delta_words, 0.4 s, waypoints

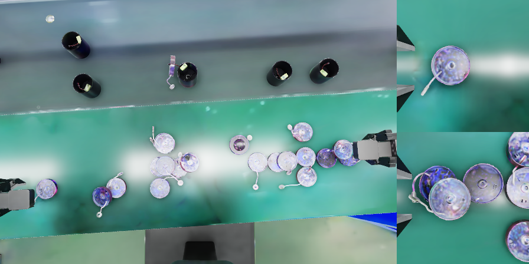R 501 808 30, -1 100 1, -5 -1 100, 45. L -524 811 -98, 0 100 1, 6 1 -100, 45. Camera 866, 0 99 10, 100 0 0

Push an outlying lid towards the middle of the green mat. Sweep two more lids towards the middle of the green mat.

R right 15 down 33 near 7 ccw 1 close 1 L right 4 down 38 near 3 tipnear 1 ccw 3 close 1
